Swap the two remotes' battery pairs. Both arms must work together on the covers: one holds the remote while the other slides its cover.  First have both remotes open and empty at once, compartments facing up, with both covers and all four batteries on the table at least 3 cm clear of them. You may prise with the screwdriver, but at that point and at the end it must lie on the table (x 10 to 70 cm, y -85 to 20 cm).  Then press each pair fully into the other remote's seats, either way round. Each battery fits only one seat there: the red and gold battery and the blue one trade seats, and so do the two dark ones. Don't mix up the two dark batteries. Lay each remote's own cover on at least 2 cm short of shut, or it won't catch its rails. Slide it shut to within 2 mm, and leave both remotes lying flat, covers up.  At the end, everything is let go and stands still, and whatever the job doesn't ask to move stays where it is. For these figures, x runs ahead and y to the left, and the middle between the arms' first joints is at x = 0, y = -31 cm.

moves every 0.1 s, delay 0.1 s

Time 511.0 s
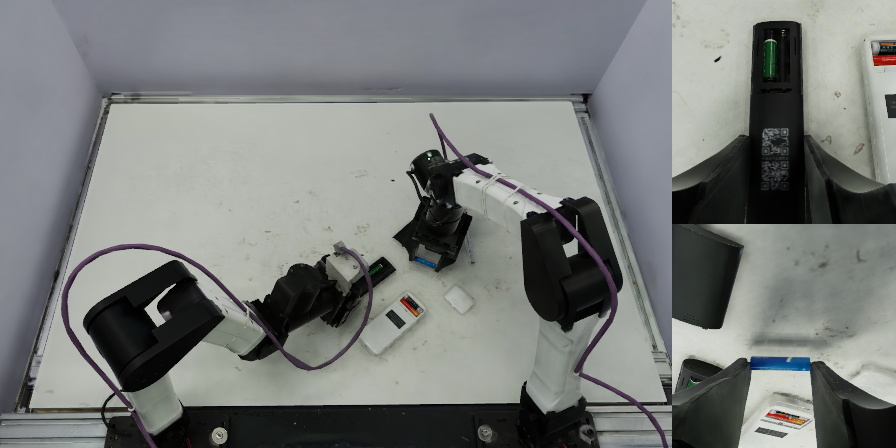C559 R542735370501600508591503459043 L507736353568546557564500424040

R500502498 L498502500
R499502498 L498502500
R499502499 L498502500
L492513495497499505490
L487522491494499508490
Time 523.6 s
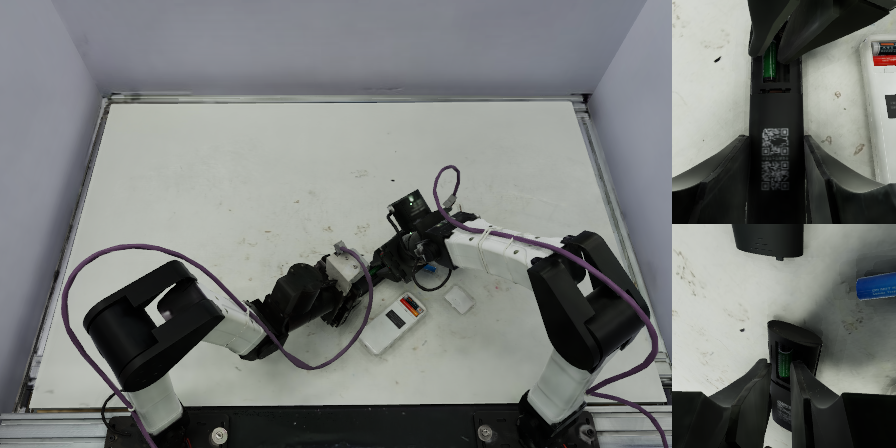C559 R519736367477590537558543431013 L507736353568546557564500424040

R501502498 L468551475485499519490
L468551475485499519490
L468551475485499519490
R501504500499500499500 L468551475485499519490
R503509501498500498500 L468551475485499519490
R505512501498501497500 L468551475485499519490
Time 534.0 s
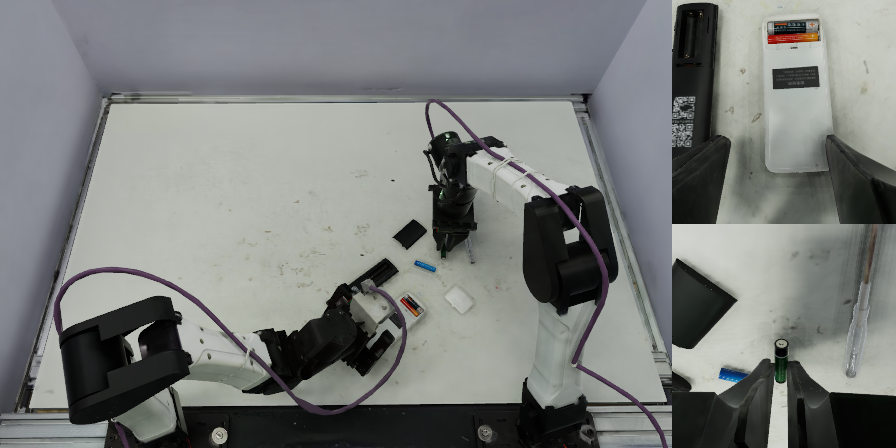C559 R551735379499600509600501493008 L515732333565550557564503424073

R499499501 L520487495501499490500
R499499501 L519489495501499490500
R499499501 L517489495500500491500
R499499501 L516484499501499490500
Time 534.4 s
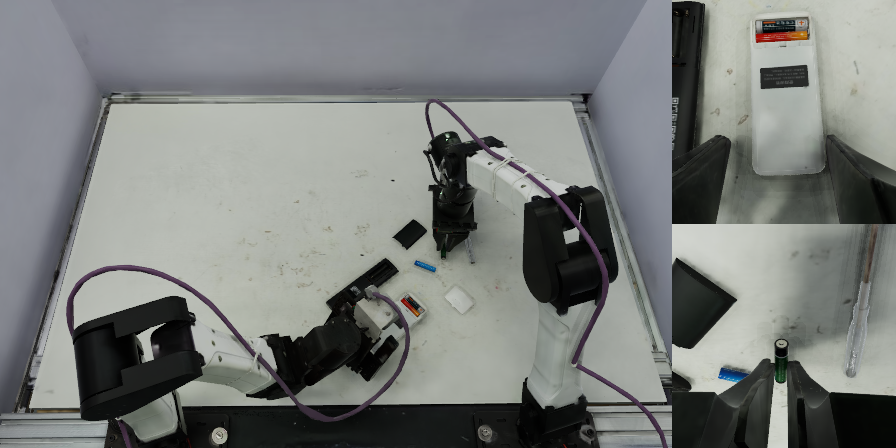C559 R551735379499600509600501493008 L516736331565552556564503423073

L517475502502499488500
L518473502502499487500
L518473502502499487500
L518473502502499487500
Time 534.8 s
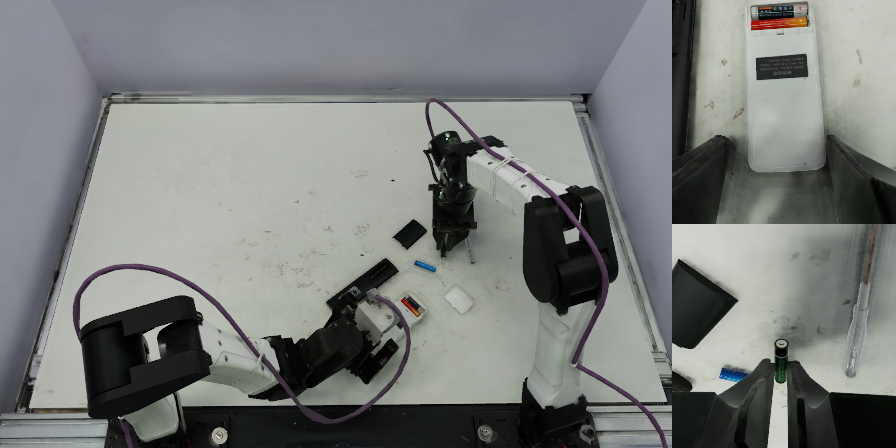C559 R551735379499600509600501493008 L516736331564552556564503423073

L517473502503499487500
L516474503503499488500
L514477504503499490500
L510481504502499492500
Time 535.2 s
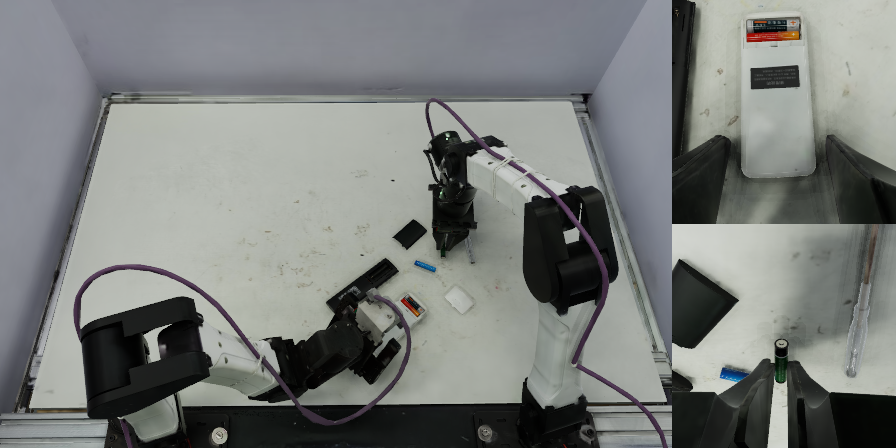C559 R551735379499600509600502493008 L518734330567548557565500424073

L507487503501500495500
L503494501
hold
L499503500
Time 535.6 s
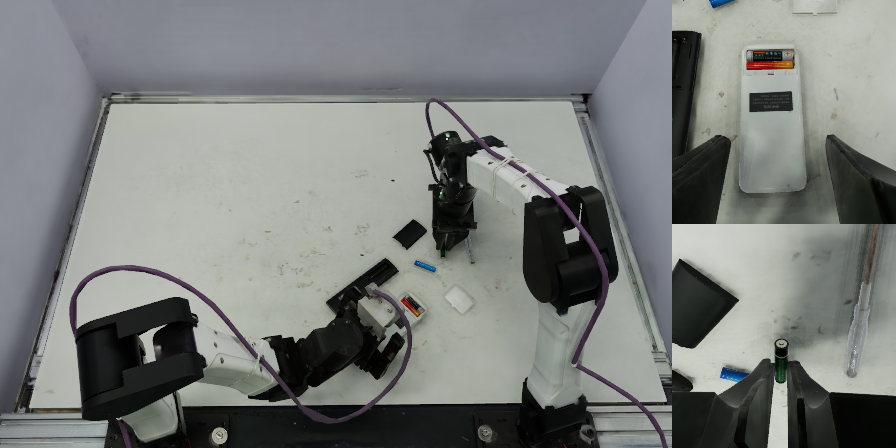C559 R551735379499600509600502493008 L521729331569543558565497424073

L499503500
L499503500
L499503499
L499503499
L499503499
L499503499
L499503499
L499503499
L499503499
L499502499
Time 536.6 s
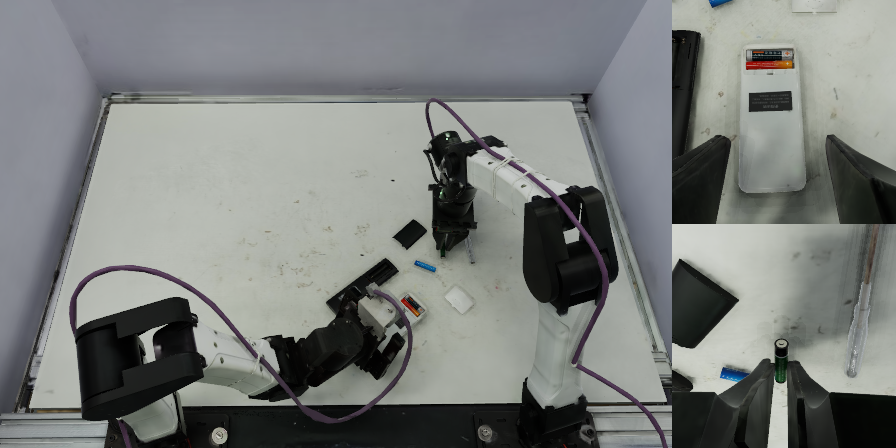C559 R551735379499600509600502493008 L521729331569543558565497424073

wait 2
R500503500
R500506499498500499492
R500508498
R500508498
R500505498
R500502499
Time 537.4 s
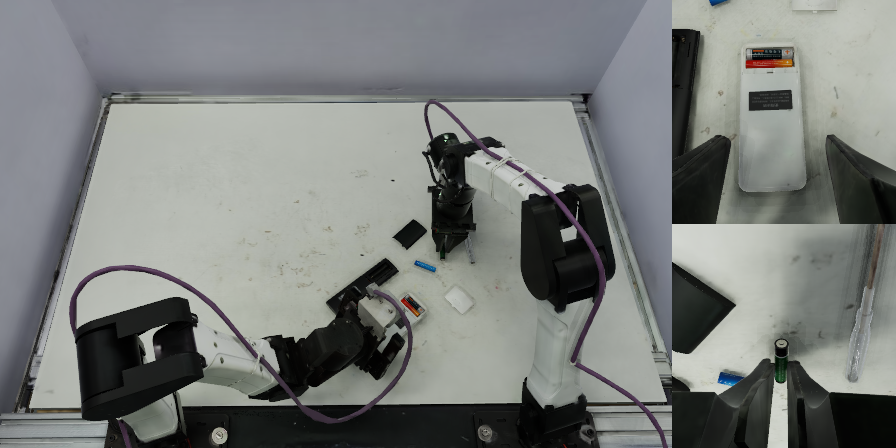C559 R551737379499600507600501493008 L521729331569543558565497424073

hold
R500502499499500499516
R500502499499500499516
R500502499499500499515
hold
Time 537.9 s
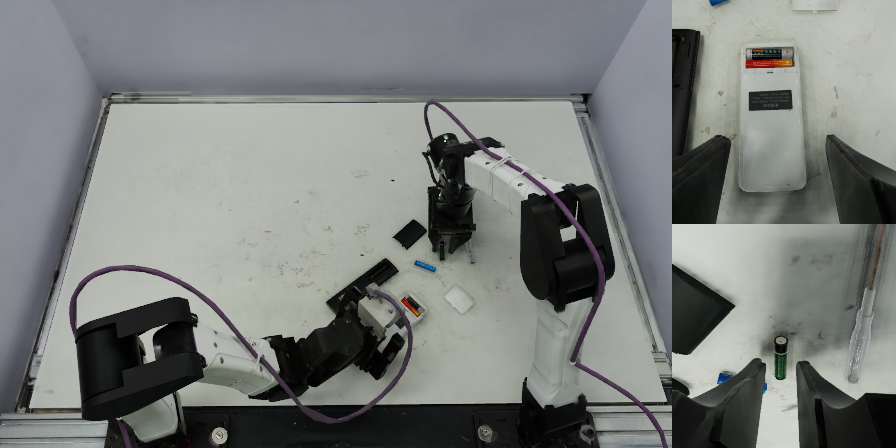C559 R551737378499600507600501493023 L521729331569543558565497424073

hold
hold
hold
hold
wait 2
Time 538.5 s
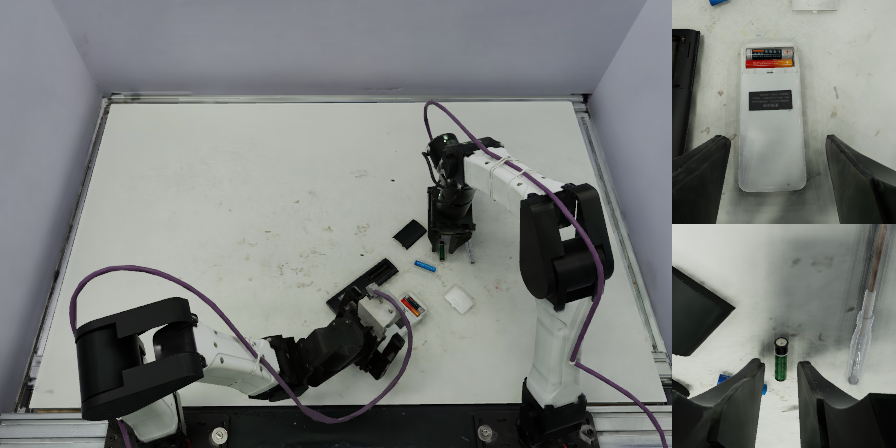C559 R551737379500600507600501493023 L521729331569543558565497424073

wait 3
R501491500 L499507501500499501500
R500483500 L498513503500497503500
R500475500 L497517502499498504500
R500471499 L497518502499498504500
R494477488500492502500 L497514502500498503500
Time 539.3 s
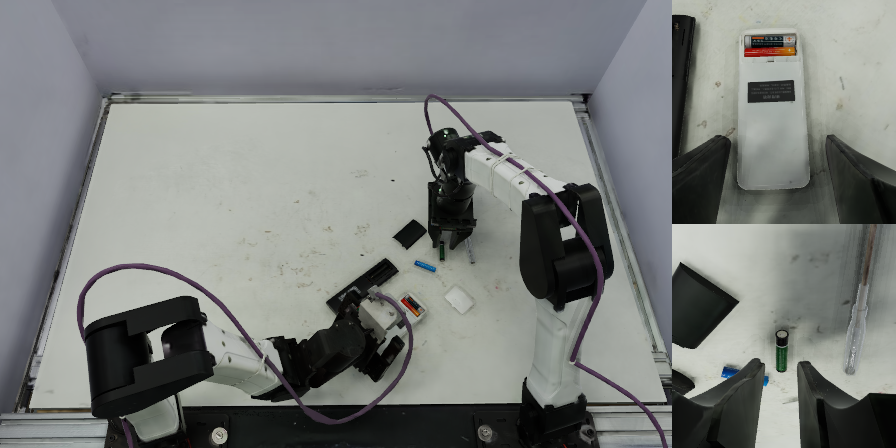C559 R551733380500600507600500493023 L520734331567547557565499424073

R487483476500483504500 L498513502500498503500
R480487467501476505496 L499508502
R474488461501470507500 L499504503
R472489463502469508494 L499503503
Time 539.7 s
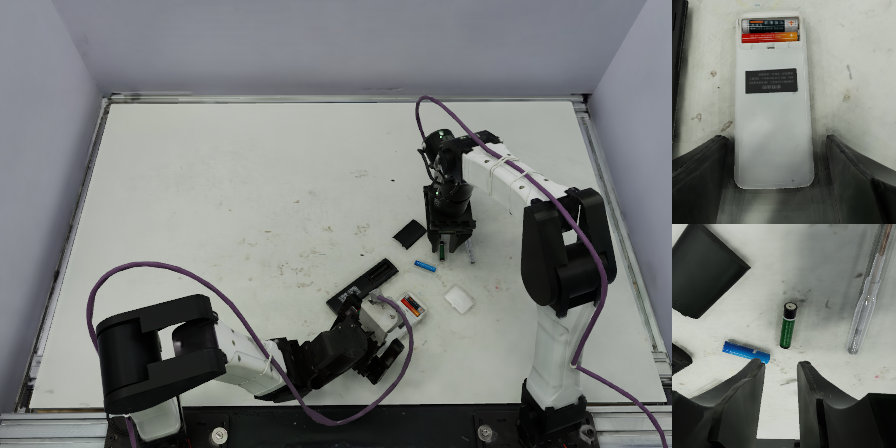C559 R548730372499600504600500507020 L519736331566549557565500424073

R472491467502468510500 L499503503
R473493467502468510495 L498503503501498501460
R472494467501468510500 L498503503501498501460
R472494466501468510500 L498503502500498501460
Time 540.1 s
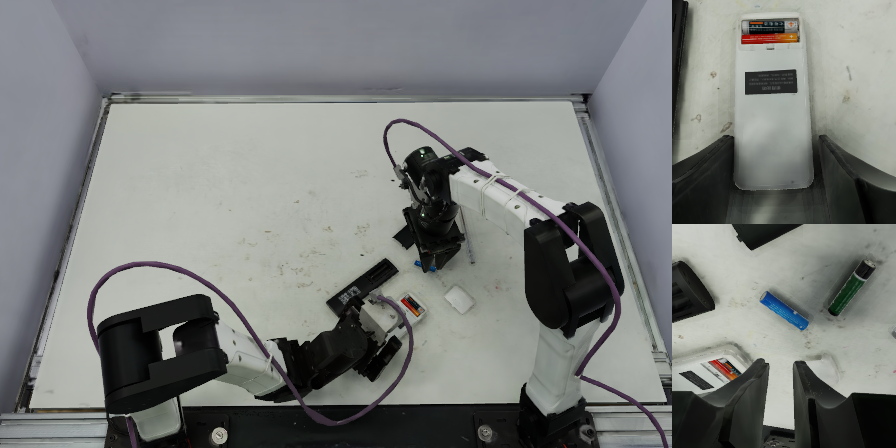C559 R542729363494600503595505531016 L520736331566549557565500424058

R471494466501468511500 L498503502500498501468
R476502471501472510500 L498503501500499501468
R480511476501477510500 L498503501500499501468
R487510485501484508500 L491513497498500506490
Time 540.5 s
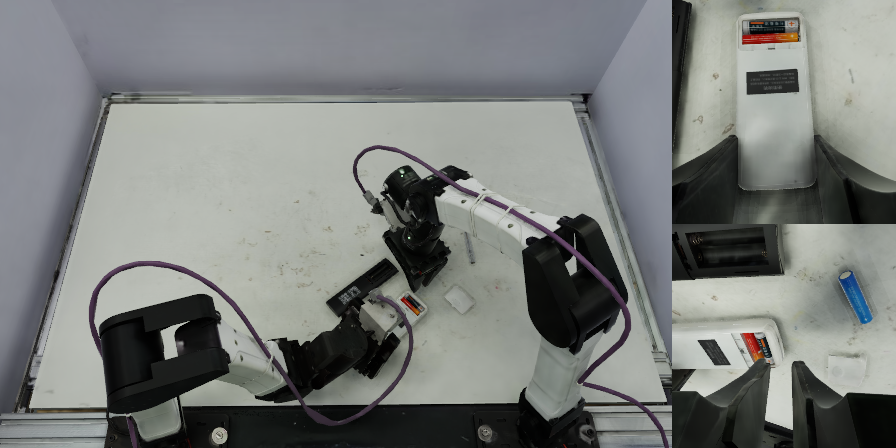C559 R534730353488599499581510557015 L520736331566548558566500425054

R491506492501490507500 L486520495497500510490
R492499497502493507500 L482526493496501512490
R493498497502495506500 L481527493496501513490
R494497496501495506500 L478531491495501515490
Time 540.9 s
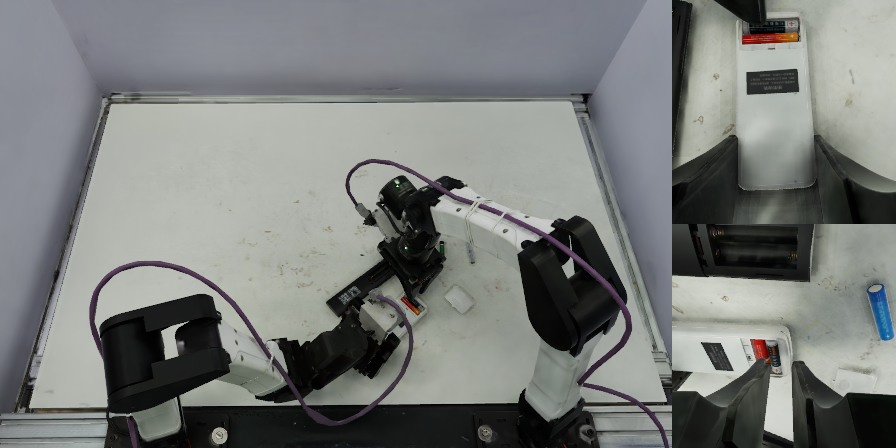C559 R533732353487599499578511561015 L520736331566548558566500425054

R495497495501496505500 L475535490494501516490
R495497495500496504500 L472537489494501518490
R496496497501497503500 L470540488493501519490
R497498499501498502500 L469541487493501520490
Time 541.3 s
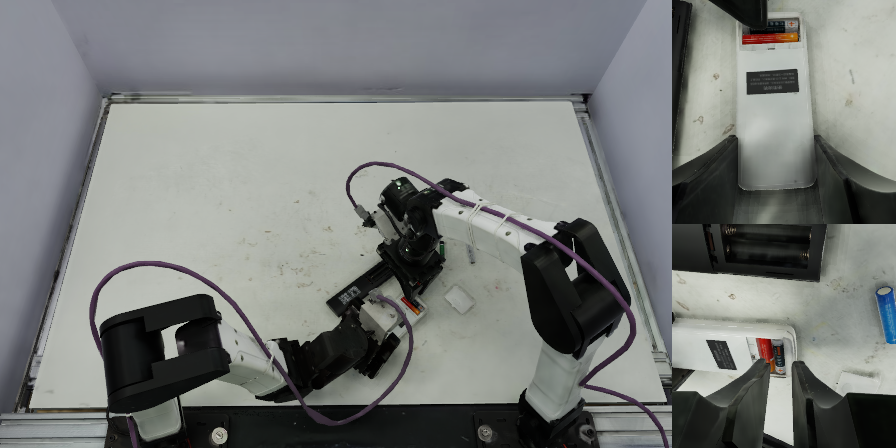C559 R532732352483599499576514564015 L520736331566548558566500425054

L468543487493501520490
L466545486492502521490
L464547485492502522490
L464547485492502522490
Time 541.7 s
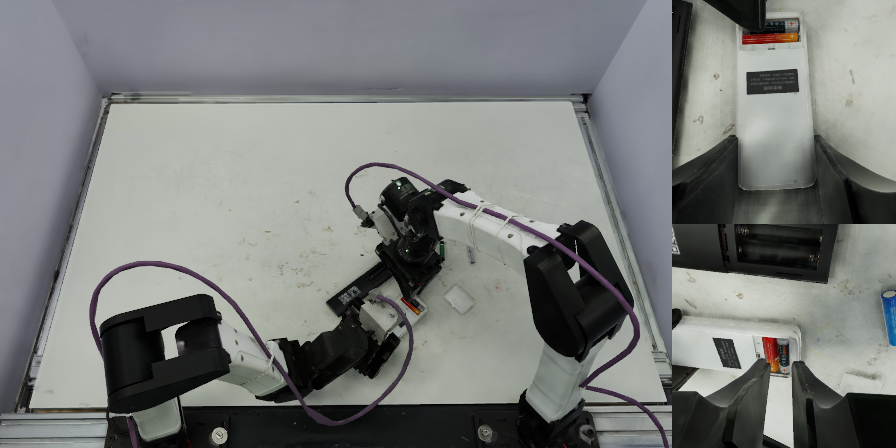C559 R532732351482598499575514565015 L520736332566548558567500425054

L464547485492502522490
L465546485492502522490
L464547485492502522490
L464547485492502522490
L464547485492502522490
L464547485492502522490
L464546485492502522490
L464547485492502522490
L464547485492502522490
L464546485492502522490
L464546485492502522490
L464547485492502522490
L464547485492502522490
L464547485492502522490
L464546485492502522490
L464547485492502522490
L464547485492502522490
L464546485492502522490
L464547485492502522490
L464547485492502522490
L464547485492502522490
L464547485492502522490
L464546485492502522490
L464547485492502522490
L464547485492502522490
L464547485492502522490
L465546485492502522490
L464547485492502522490
L464546485492502522490
L464547485492502522490
L464547485492502522490
L465546485492502522490
L464546485492502522490
L464546485492502522490
L464547485492502522490
L465546485492502522490
L464547485492502522490
R499501501499498500500 L464547485492502522490
R498502502499495500500 L464547485492502522490
R498502503499495500500 L464547485492502522490
R498500503500495500500 L464547485492502522490
R497497504501496501500 L465546485492502522490
R496495505501497501500 L464547485492502522490
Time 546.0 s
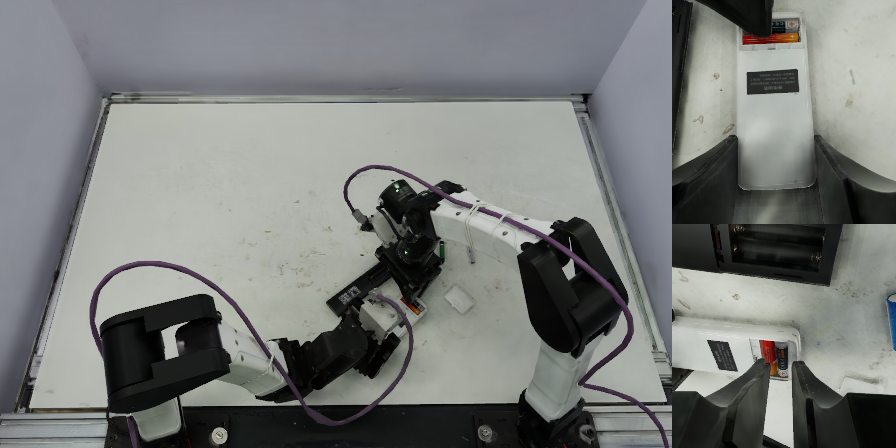C559 R532734351484599497574515566015 L520736332566548558567500425054

R496495505501497501500 L464547485492502522490
R496495505501497502500 L464547485492502522490
R495495505502498502500 L465546485492502522490
R496496504 L465546485492502522490
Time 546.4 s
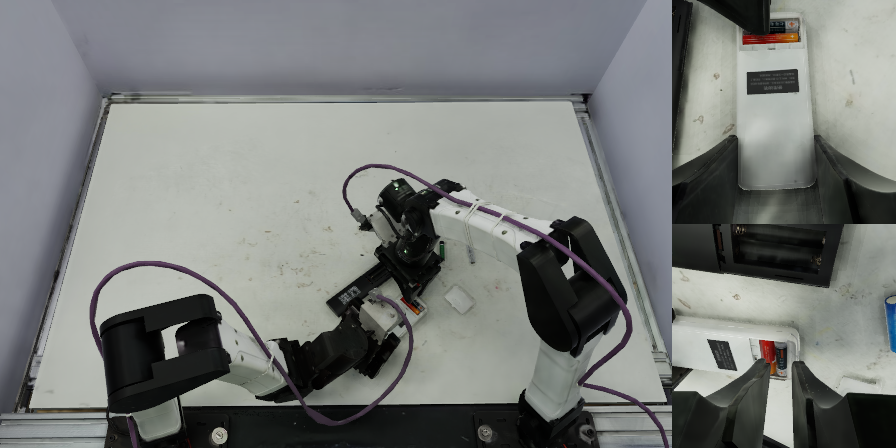C559 R532733351484599497573514567015 L520736332566548558567500425054

R497497502 L464547485492502522490
R498498501 L464546485492502522490
L464546485492502522490
L464546485492502522490
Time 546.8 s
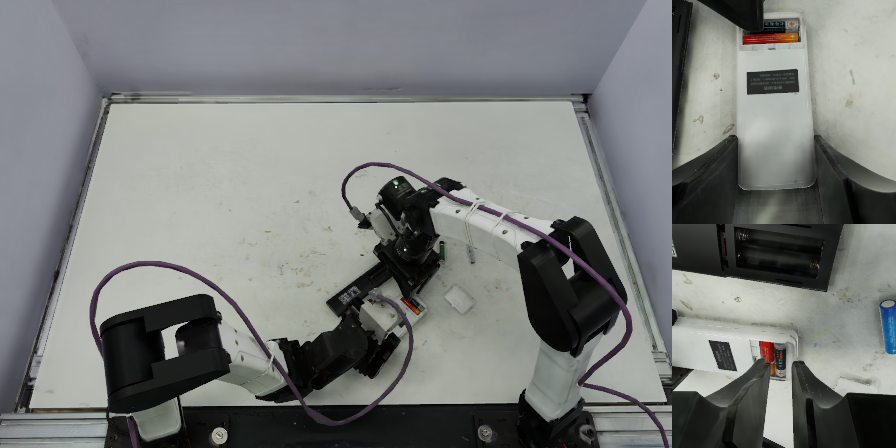C559 R532733352483598497572515567015 L520736332566548558567500425054

L464547485492502522490
L464547485492502522490
R499502499499500500500 L464547485492502522490
R500505498498500499500 L464547485492502522490
R501508498497500498500 L464546485492502522490
R501508498497500498500 L464547485492502522490
R501507498 L465546485492502522490
R500504499 L464547485492502522490
R500503499 L464546485492502522490
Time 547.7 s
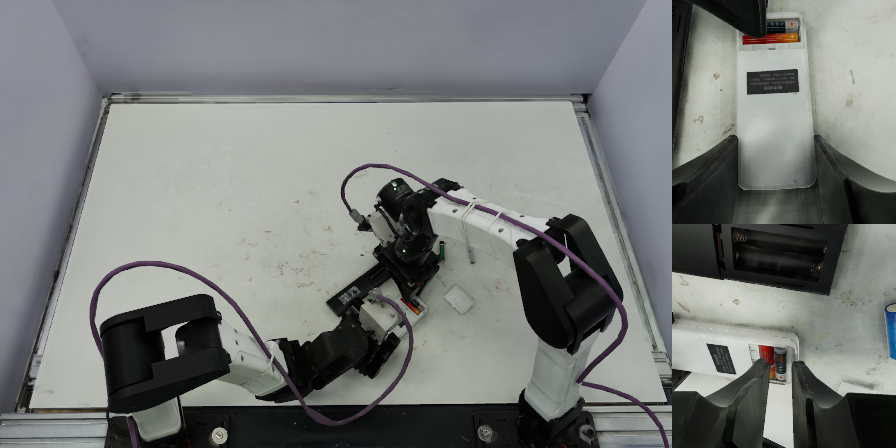C559 R532734352484599496573515567015 L520736332566548558567500425054

R500502500 L464546485492502522490
R500502499 L464546486492502522490
R500502499 L465546485492502522490
R500502499 L464546485492502522490
L464547485492502522490
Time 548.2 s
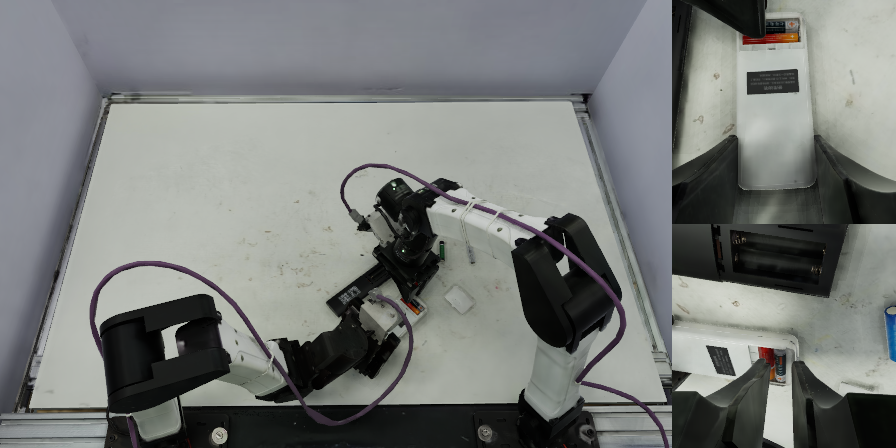C559 R532735352484599495573515567015 L520736332566548558567500425054

L464547485492502522490
L464547485492502522490
L464547485492502522490
R500503500 L465546485492502522490
R499506500 L464546485492502522490
R499508499 L464547485492502522490
R499510498 L464547485492502522490
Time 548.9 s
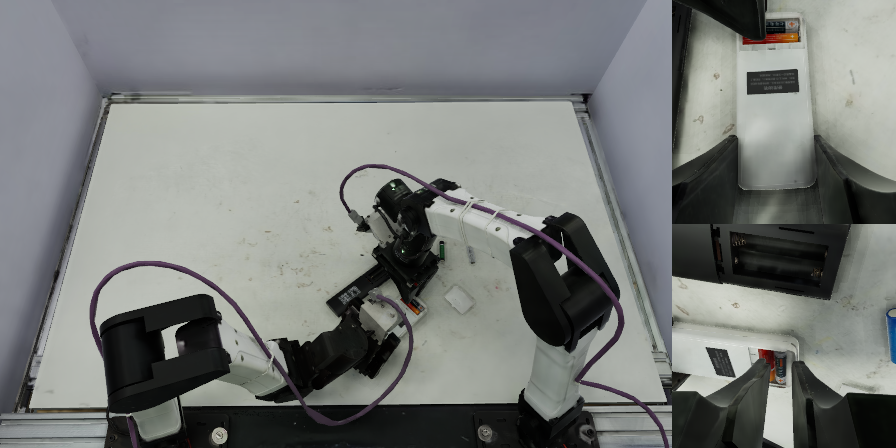C559 R532735352484599495572515567015 L520736332566548558567500425054

R499512499 L464546485492502522490
R499513498499500500500 L464546485492502522490
R501512497 L464547485492502522490
R501511497 L464547485492502522490
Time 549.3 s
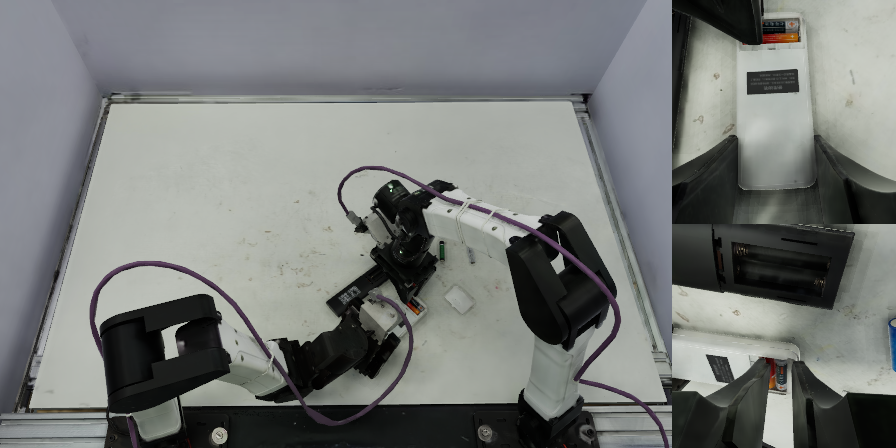C559 R531736352484599495572515568015 L520736332566548558567500425054

R501511497 L464547485492502522490
R501511497 L464547485492502522490
R501511497 L464546485492502522490
R501511497 L464546485492502522490
R501511497 L464547485492502522490
R501511497 L464547485492502522490
R501511497 L465546485492502522490
R501511497 L465546485492502522490
R501511497 L464546485492502522490
R501511497 L464547485492502522490
R501511497499500500485 L464547485492502522490
R501511497499500500485 L464546485492502522490
R501511497499500500491 L464546485492502522490
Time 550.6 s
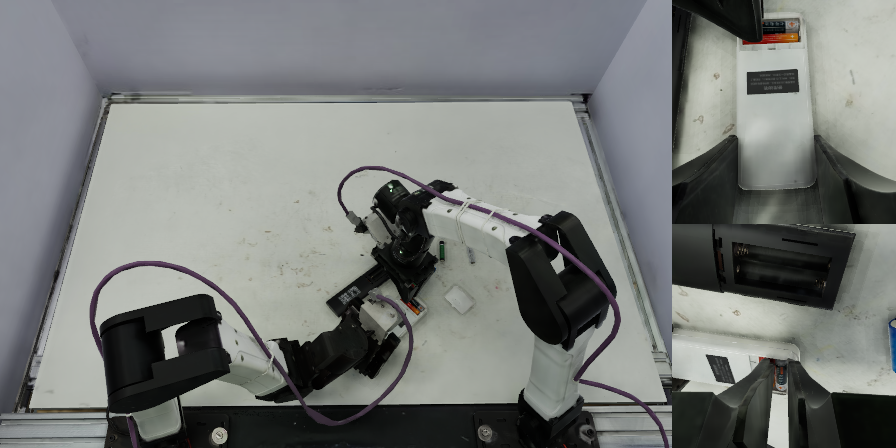C559 R531736352484599495572515568008 L520736332566548558567499425054

R501510496499501500493 L464547485492502522490
R501510497499501500493 L464547485492502522490
R501510497499501500493 L464547485492502522490
R501510496 L464547485492502522490
R501510496 L465546485492502522490
R501510496 L465546485492502522490
R501510497 L464546485492502522490
R501510497 L464547485492502522490
R501510497 L464547485492502522490
R501510497 L464546485492502522490
R501510496 L465546485492502522490
R500505499 L464547485492502522490
R500500501500500500493 L464546485492502522490
R500495501 L464546485492502522490
R500490501 L464547485492502522490
R500482501 L464546485492502522490
R499474501 L464547485492502522490
R499476502 L465547485492502522490
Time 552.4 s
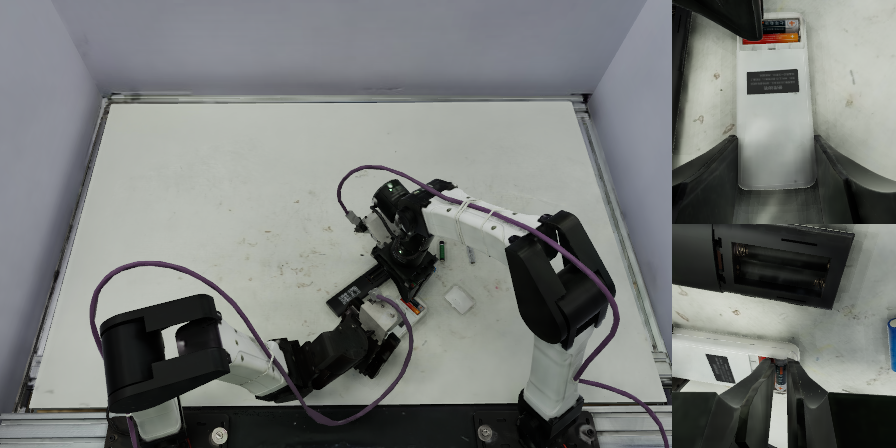C559 R531735352485599494572515568008 L520736332566548558567500426054

R500481501 L465546485492502522490
R501487498 L464546485492502522490
R502489498 L465546485492503522490
R501489499 L465546485492503522490
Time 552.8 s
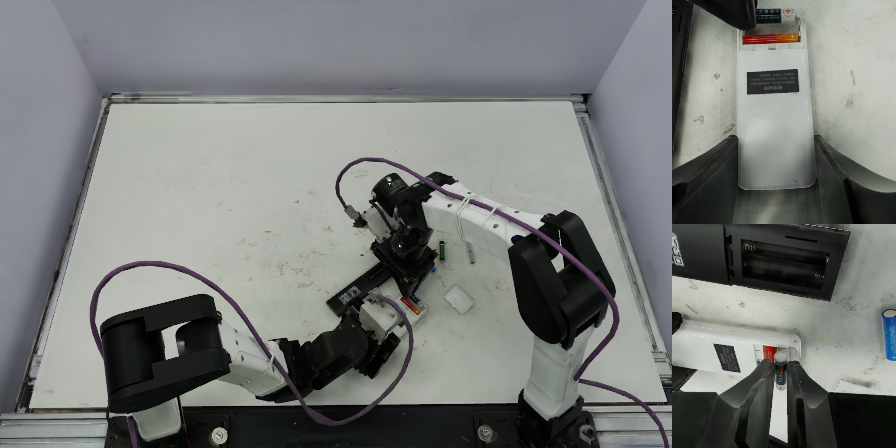C559 R530733353485599494572515568008 L520736332565548559567500426054

R501489500 L465547485492502522490
R500489500 L465547485492502522490
R500490501 L464547485492502522490
R499493502 L464547485492502522490
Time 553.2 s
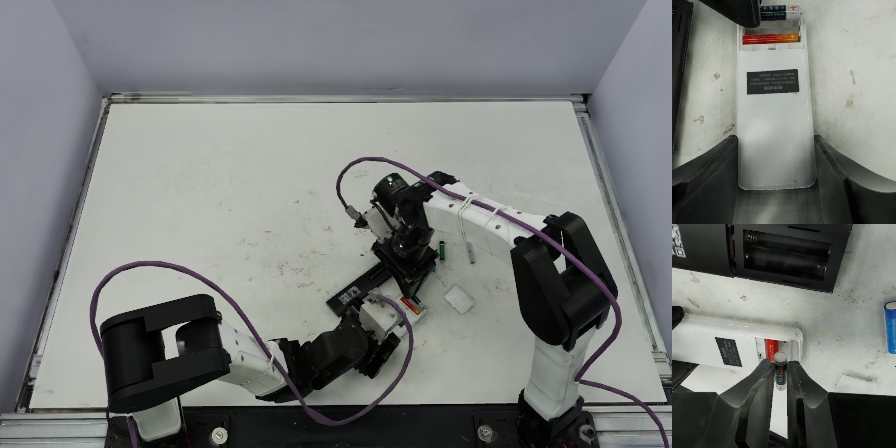C559 R531731352485599494572515568008 L520736332565548559567500426054

R499497502 L465546485492502522490
L465546485492502522490
R500502500 L465547485492502522490
R500502500 L465546485492502522490
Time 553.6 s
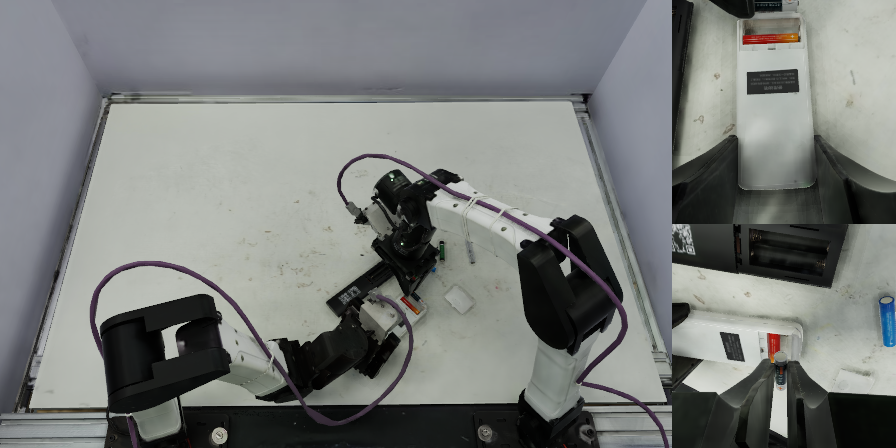C559 R531729353484599496572515568008 L520736332565548559567500426054

R500502500 L465546485492503522490
R500502500 L465547485492503522490
R500502500 L464547485492502522490
R500502500 L465546485492502522490
L465546485492502522490
R501502500 L465546485492502522490
R501502500 L464547485492502522490
R501502499 L464547485492502522490
L465546485492502522490
R501502499 L465547485492503522490
R501502499 L464547485492502522490
R501502499 L465546485492502522490
R511500502499507498493 L465546485492502522490
R521499505499513497493 L465547485492503522490
R532500507500520496493 L464547485492502522490
R541501509500526495493 L465547485492502522490
R545501508501528494493 L465547485492502522490
R543498510502529494493 L464546485492502522490
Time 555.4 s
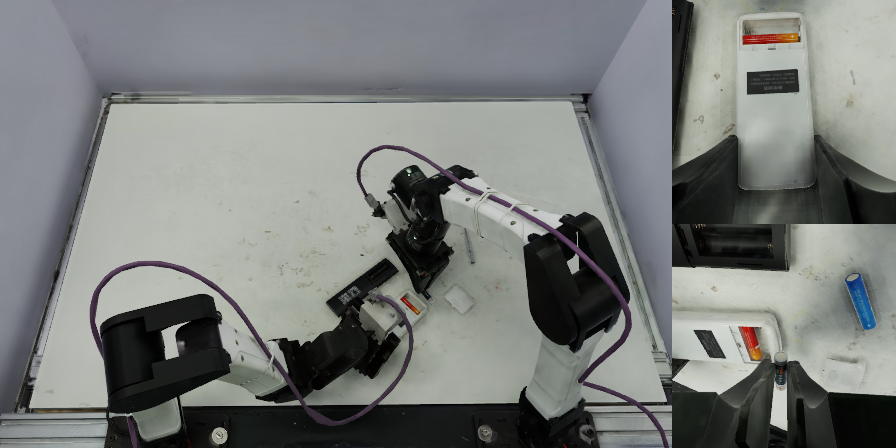C559 R538730355485599495582515555008 L520736332565548559567500426054

R542497511504528494493 L465546485492503522490
R542498511504529493493 L465547485492502522490
R543499510503529493493 L465547485492502522490
R542499511504528493493 L464547485492502522490
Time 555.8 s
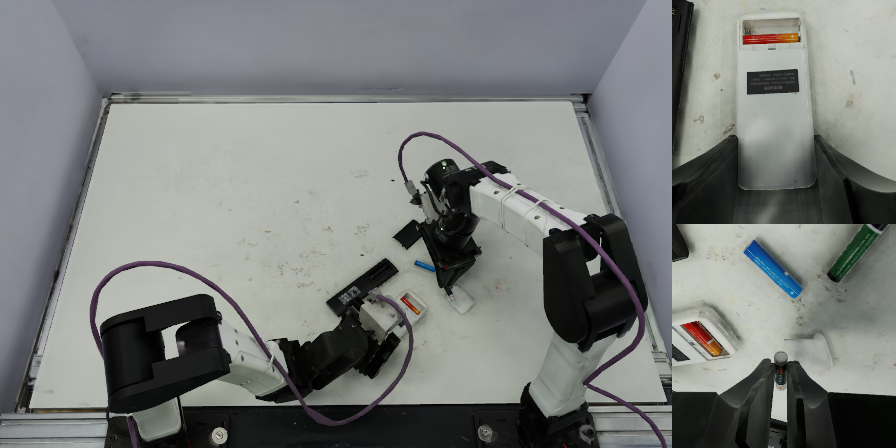C559 R551731358489599498595511529008 L520736332565548559567500426054

R532499508504521494493 L464546485492502522490
R529499506504519494493 L464547485492503522490
R526498506504517494493 L465547485492502522490
R527498506504518495493 L465547485492502522490
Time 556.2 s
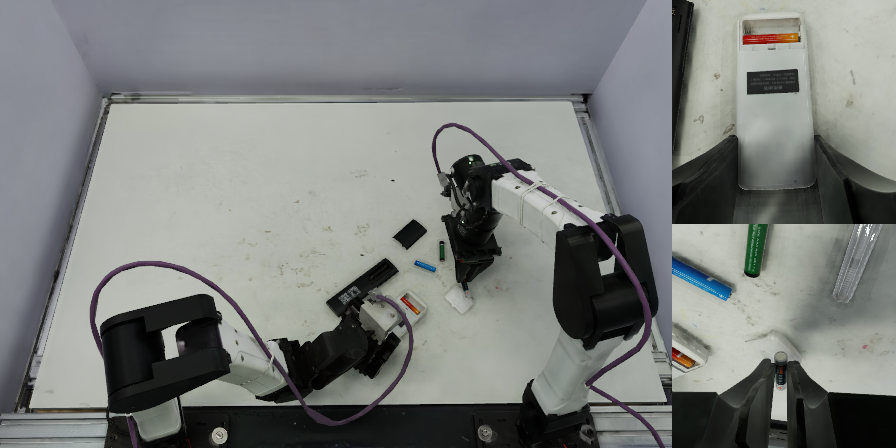C559 R558731360493600500599507511008 L520736332565548559567500426054

R525498506503516495493 L464547485492502522490
R519502504503512495493 L465546485492502522490
R514505503503509496493 L465546485492503522490
R512507502503507496493 L464547485492503522490
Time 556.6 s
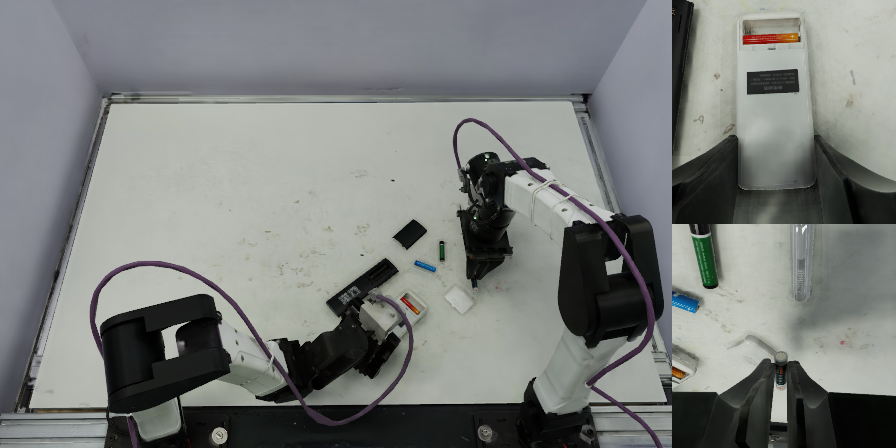C559 R563732362495600501600505501008 L520736332565548559567500426054

R513509501503507496493 L465547485492502522490
R513509502502507496493 L465546485492502522490
R513510502502506496493 L465546485492503522490
R512508503502506496493 L465546485492502522490
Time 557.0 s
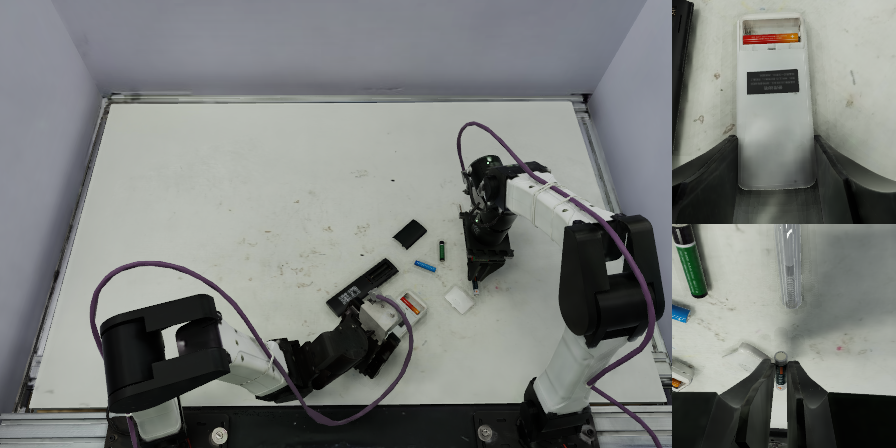C559 R564733362495600502600505498008 L520736332565548559567500426054

R511508501502505496493 L465547485492502522490
R510507500501505496493 L465547485492502522490
R509506499501504496493 L465546485492503522490
R509505499500504496493 L464547485492503522490
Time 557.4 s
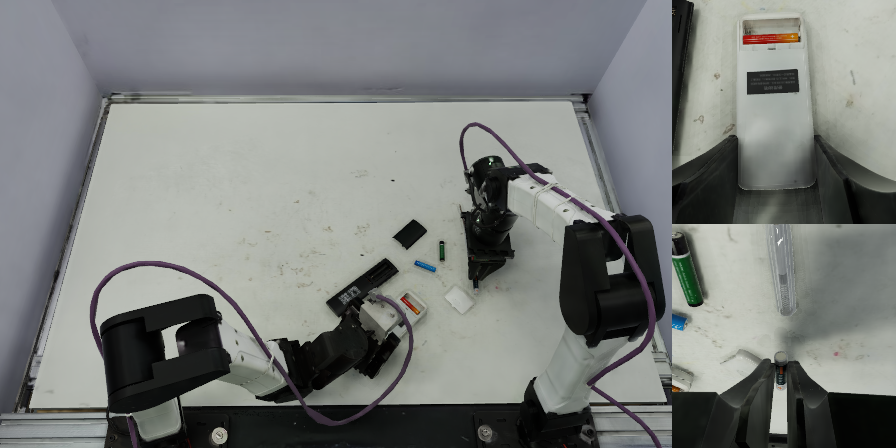C559 R564734362495600504600505497008 L520736332565548559567500426054

R509505499500504496493 L465546485492502522490
R508504499500503497493 L465547485492502522490
R506503499500502498493 L465546485492503522490
R503501500 L465546485492503522490
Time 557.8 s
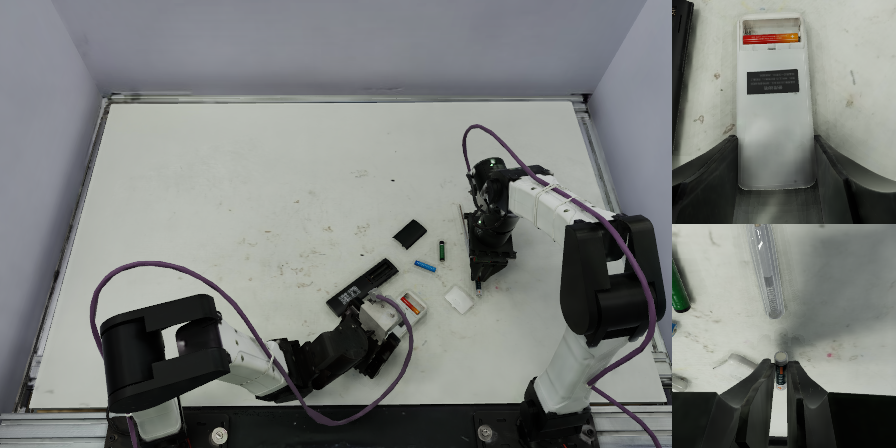C559 R567735362498600504600502494008 L520736332565548559567500426054

L465547485492502522490
L465547485492503522490
L465546485492502522490
R499502499499500500493 L464546485492502522490
R499505498498500500493 L465546485492503522490
R500507497497500500493 L465547485492503522490
R500507497 L465547485492503522490
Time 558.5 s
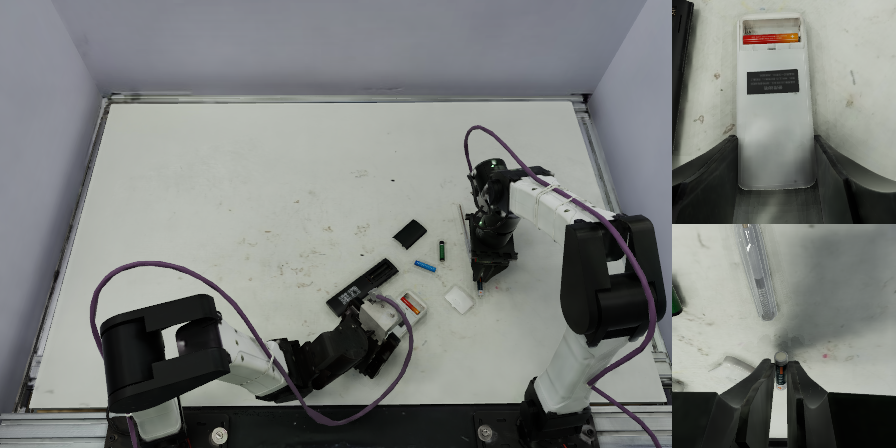C559 R567736362499600503600501493008 L520736332565548559567500426054

R500505498 L465546485492503522490
R499503498 L465546485492503522490
R499502499 L465547485492503522490
R499502499499500500517 L465547485492503522490
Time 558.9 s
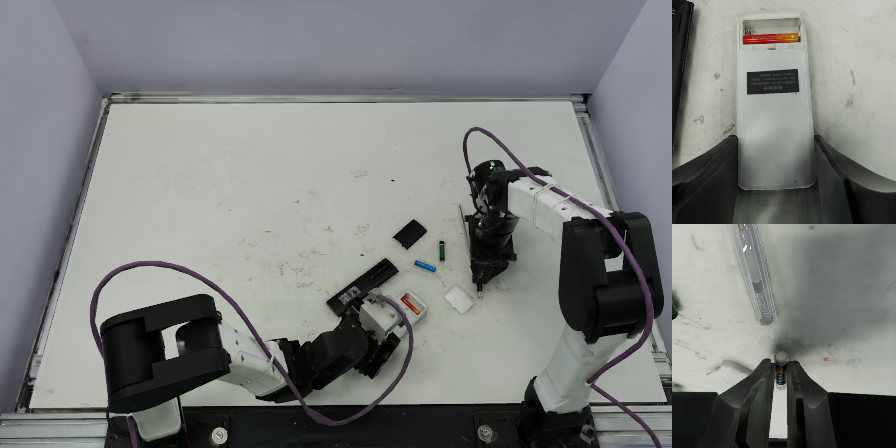C559 R567737362499600502600501493008 L520736332565548559567500426054

R499502498499500500517 L465546485492503522490
R499502499499500500515 L465546484492503522490
L465547484492503522490
L465547485492503522490
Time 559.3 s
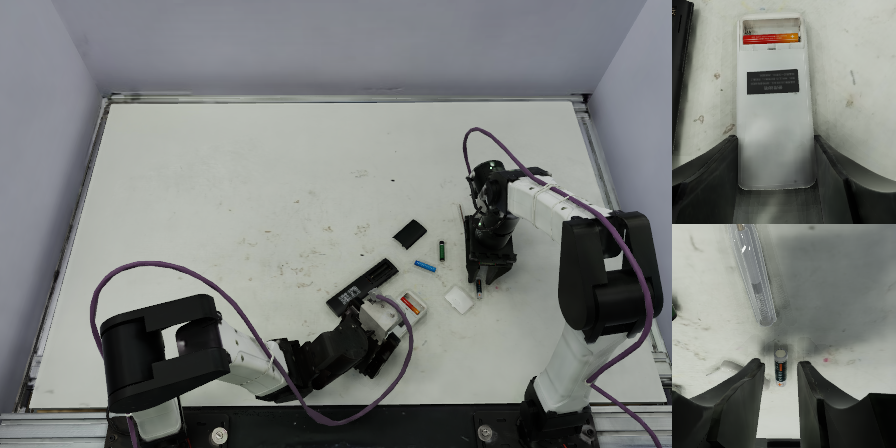C559 R567737362499600501600501493023 L520736332565548559567500426054

L465546485492502522490
L465546485492503522490
L464547485492503522490
L465547485492503522490
L465546485492503522490
L465547484492503522490
L465547485492503522490
L465547485492503522490
L464547485492502522490
L465547485492503522490
L465546485492503522490
L465546485492502522490
R500491500 L465546485492503522490
R500482500 L465547485492503522490
R500474500 L465546485492502522490
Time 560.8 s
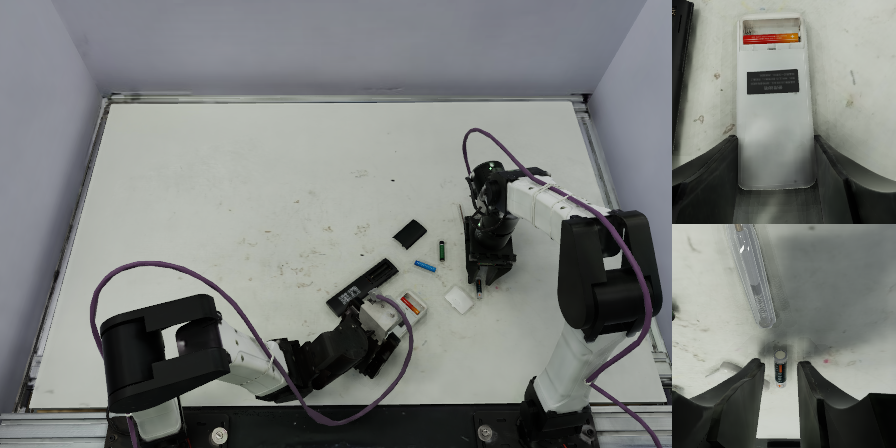C559 R567737361499600500600501493023 L520736332565548559567500426054

R500467503 L465546485492503522490
R490470500501493504494 L464547485492503522490
R480476496501487508494 L465546485492502522490
R472482491500481511490 L465546485492503522490
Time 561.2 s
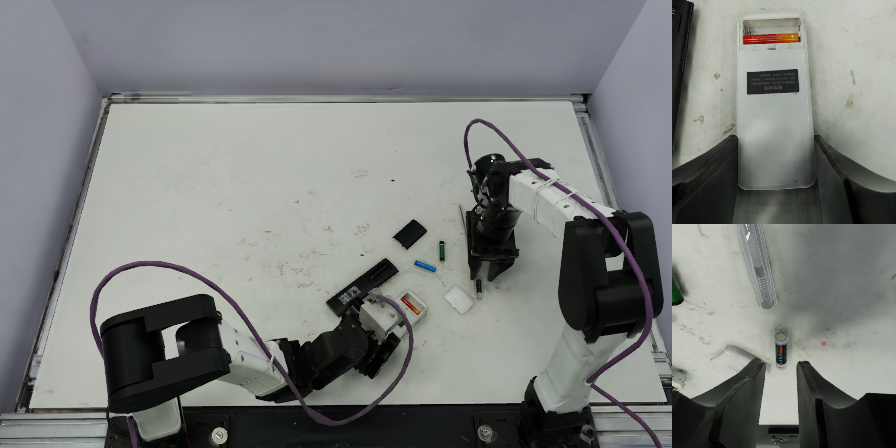C559 R566732361499600499600501494018 L520736332565548559567500426054

R465486489499476514494 L465547485492503522490
R463486490499475516500 L465547485492503522490
R464487490499475517500 L465546485492503522490
R463487491500475517500 L465546485492503522490
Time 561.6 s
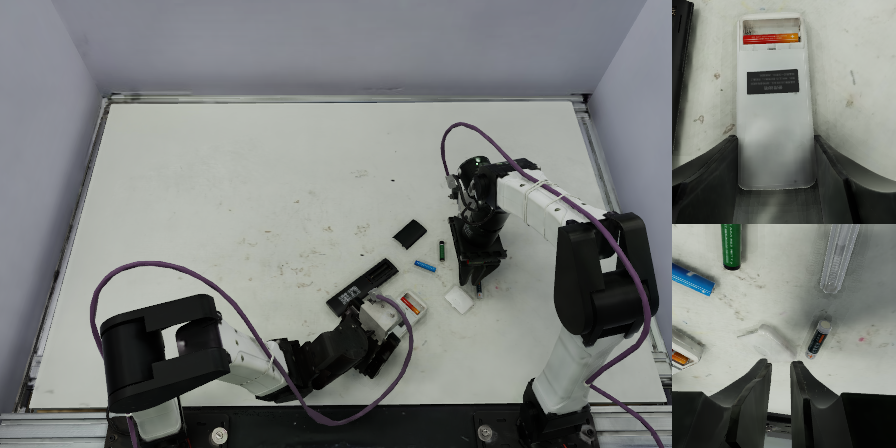C559 R557731357489599494598512514013 L520736332565548559567500426054

R462487492500474518500 L465547485492503522490
R461488492500474518500 L465547485492503522490
R461489492500474519500 L465546484492503522490
R461491490499475519500 L465546485492503522490
